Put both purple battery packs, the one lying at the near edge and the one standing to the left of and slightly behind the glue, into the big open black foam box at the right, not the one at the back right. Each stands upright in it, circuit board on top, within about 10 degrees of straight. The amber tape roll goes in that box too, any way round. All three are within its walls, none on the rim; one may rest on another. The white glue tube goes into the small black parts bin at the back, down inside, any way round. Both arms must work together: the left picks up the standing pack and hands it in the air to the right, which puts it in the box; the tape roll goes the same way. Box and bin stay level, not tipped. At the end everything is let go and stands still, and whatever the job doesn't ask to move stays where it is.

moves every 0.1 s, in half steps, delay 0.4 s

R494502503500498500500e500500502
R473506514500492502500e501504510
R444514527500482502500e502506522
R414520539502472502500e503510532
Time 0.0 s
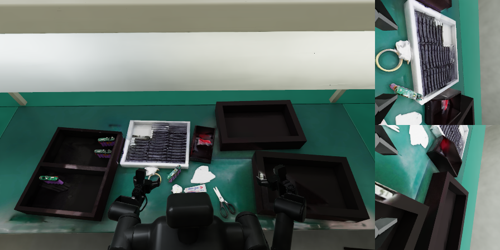C555 R606787364470559575592498538107e590772250 L444790362515560579598498483107e425781248

R390526545502464502500e503510542
R368530543500456502500e504512550
R350534538500450500500e503510556
R339536527500446498500e503508558
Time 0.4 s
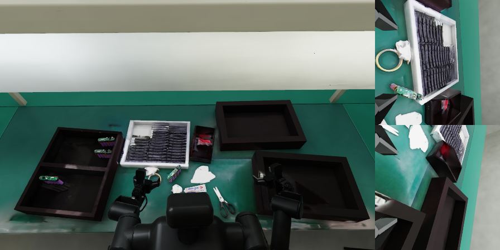C555 R596789369461558572588499548107e591773253 L444790362515560579598498483107e425781248

R332540512498444496500e503506560
R334544496497440492500e501504562
R341548477497440490500e501502560
R356552464497440490500e501498556
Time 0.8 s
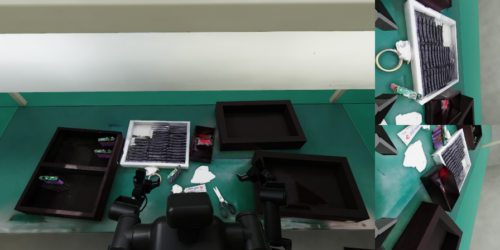C555 R568796376440558555567499574107e591775263 L444790362515560579598498483107e425781248

R376556450495442488500e502496552
R396556443495446484500e502496548
R417552441497452484500e503494540
R437548443497458486500e503494534
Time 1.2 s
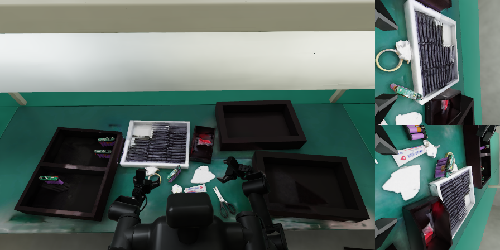C555 R536805372427563525530497595107e591776274 L444790362515560579598498483107e425781248

R458544448497466488500e504494528
R473534462497474490500e502494520
R488522477499484494500e501496514
R497508492500494498500e501498506
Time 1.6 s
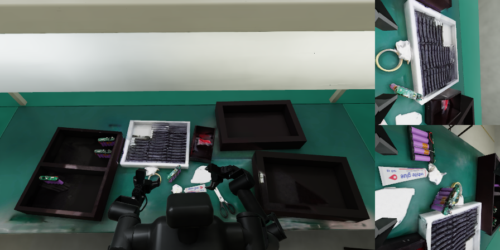C555 R518816361430571499496498600107e592775282 L444790362515560579598498483107e425781248

R502504498
hold
hold
hold
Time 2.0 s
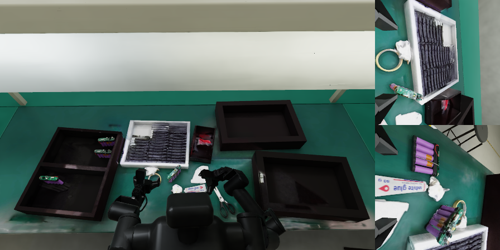C555 R515820355433574489484500599107e592774285 L444790362515560579598498483107e425781248

R494510500500498498460 L500500500500500500460
R486518499500498498460 L500500500500500500460
R480520498500498500460 L500500500500500500460
R480520496500498502476 L500500500500500500460e480494500
R484522499500500500489 L500500500500500500470e474494500
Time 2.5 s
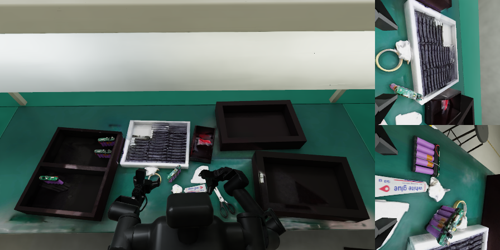C555 R515821355434574489484500599100e592775286 L444790362515560579598498483100e425781248

R486524499 L494502500500500502482
R486522497 L498502500500500500494
R490518497
R492514499 Le474492500
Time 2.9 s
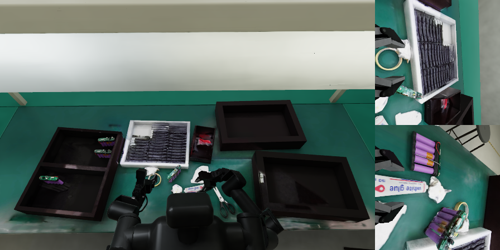C555 R512825355434574489483500599057e590775286 L445790362515559579598498482042e424781248

R494508500 Le468490501
R494506500 L492504499
R494508500 L496502500
R494510500
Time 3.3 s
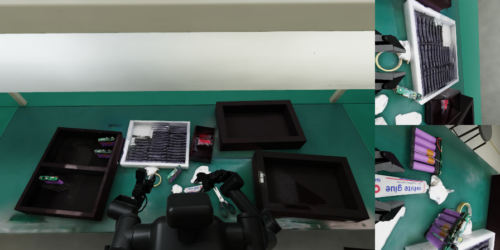C555 R510829355434575489483500599056e588776286 L445790362516559579598498482037e421780248

R494510500 Le470490504
R492510501 Le464486503
R494506500 L494504500
hold
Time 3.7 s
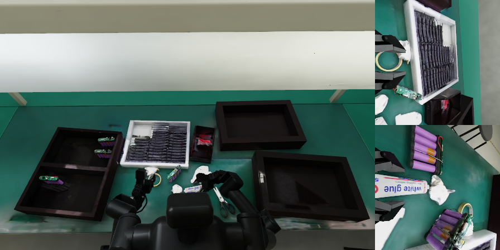C555 R509831354434575489483500599056e587777286 L444790362515559579598498482037e417779248

hold
hold
hold
R498498500500500500469
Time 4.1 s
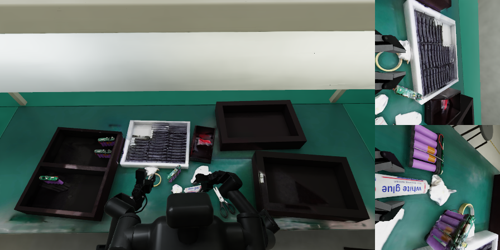C555 R508832354434575489483500599056e587777287 L444790362515559579598498482037e413778248

R498498500500500500469
R498500500500500500478
R498500500500500502485
R498500500500500502485
R500500500500500500485
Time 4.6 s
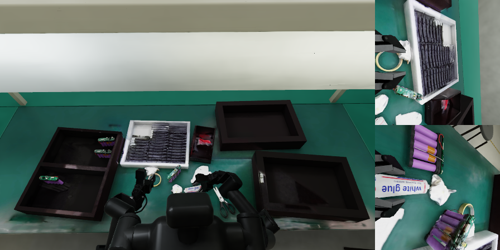C555 R508832354434575489483500599041e587777287 L444790362515559579598498482037e413777248

R500478500
R502456502
R503432506
R507422511
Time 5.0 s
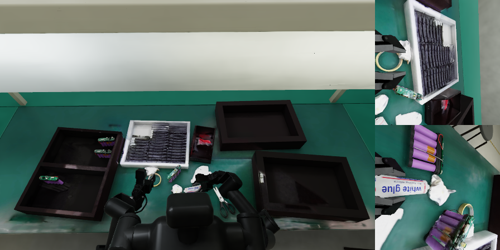C555 R508832354434574489483500599041e587777287 L444790362515559579598498482037e413777248

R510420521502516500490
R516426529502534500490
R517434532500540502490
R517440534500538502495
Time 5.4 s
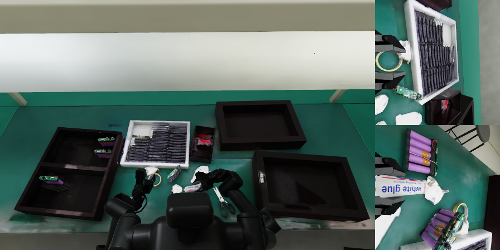C555 R508821354434574488483501599041e588776286 L444790362515559579598498482037e413777248

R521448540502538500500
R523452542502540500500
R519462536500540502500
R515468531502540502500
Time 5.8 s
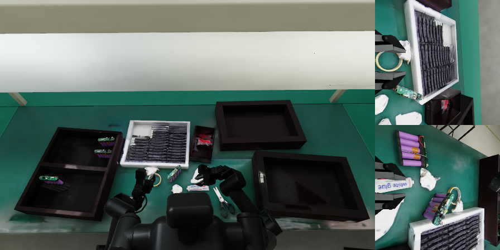C555 R512808361434575505509501600026e588777285 L444790362515559579598498482037e413777248

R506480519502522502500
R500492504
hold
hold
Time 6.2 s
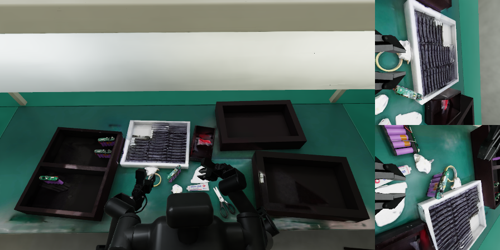C555 R517800369438575525537500593025e584778285 L444790362515559579598498482037e413777248

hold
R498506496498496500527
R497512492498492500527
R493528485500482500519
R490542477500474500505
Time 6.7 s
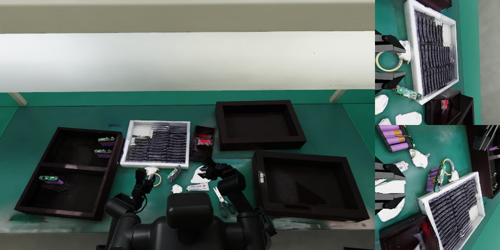C555 R517799370438574527539500592025e583779285 L444790362515559579598498482037e413777248

R494552473498472498500
R492552471498472498500
R490552471498470498500
R490548473498472498500
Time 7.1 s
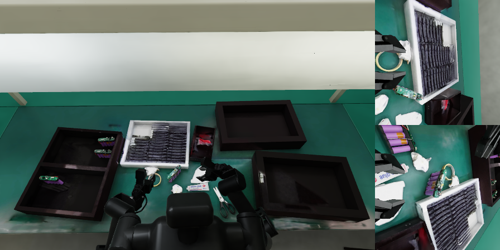C555 R514804367435573519527499596052e584778284 L444790362515559579598498482037e413777248

R496538482498480498500
R495528486500484500500
R497522488500486500500
R497520490498488498500
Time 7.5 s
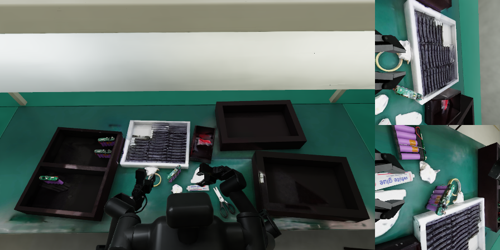C555 R512813362433574505507500600052e587777284 L444790362515559579598498482037e413777248

R497516494500490498500
R499512494500492500500
R500512494500494500500
R500512496500494498500
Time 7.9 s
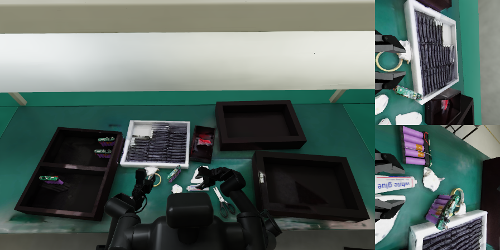C555 R511818359433574498497500600052e588777284 L444790362515559579598498482037e413777248

R498510496500494498500
R498510496500494498500
R500508496
R502504498
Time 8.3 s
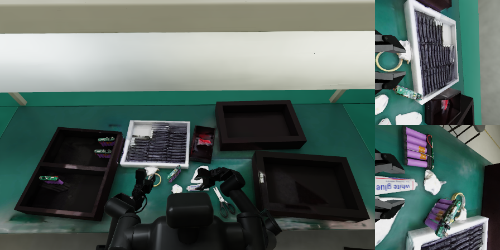C555 R510820358433574495492500600052e588776285 L444790362515559579598498482037e413777248

hold
hold
hold
hold
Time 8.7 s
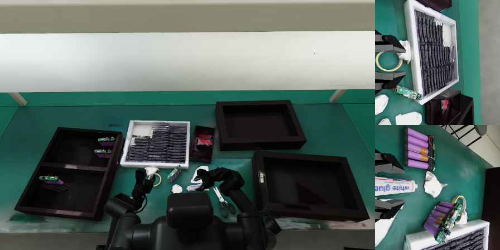C555 R510821357433574493490500599052e588776286 L444790362515559579598498482037e413777248

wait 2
R496510500500496500500
R494518500
R492522499500496500500
R488520499
R488520501
R488520499
R492512499
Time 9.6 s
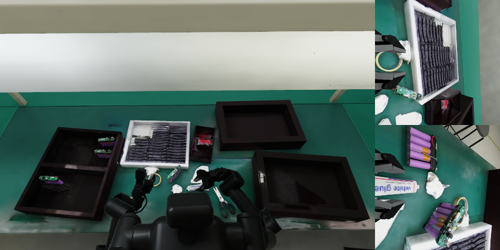C555 R509824357434575491487500599052e588776287 L444790362515559579598498482037e413777248

R492510499
R492512501
R492512499
R494506500
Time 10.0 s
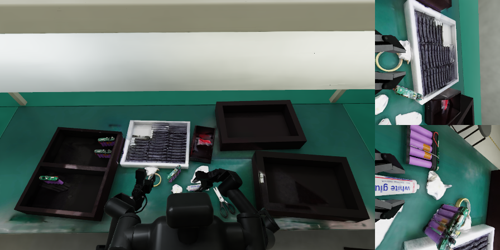C555 R508828357434575491486500599052e586777287 L444790362515559579598498482037e413777248

R494506500
R492508499
R492510499
R492510499
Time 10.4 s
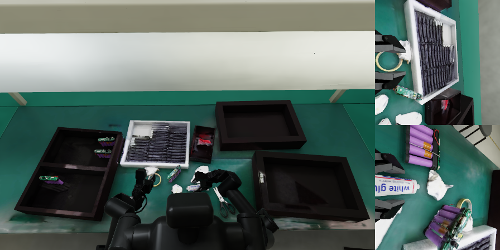C555 R507830357434575491486500599052e585777287 L444790362515559579598498482037e413777248

R494506501
R496502502
hold
hold
